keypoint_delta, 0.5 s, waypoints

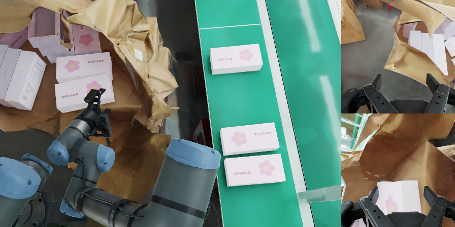R -305 1039 412, 29 53 80, 5 82 -57, 88. L -838 801 401, 2 87 49, 100 2 -7, 87. Camera 1228, -5 95 32, 100 6 0

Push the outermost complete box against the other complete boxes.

R501488483500504498499497504 L500500500505500500496500500
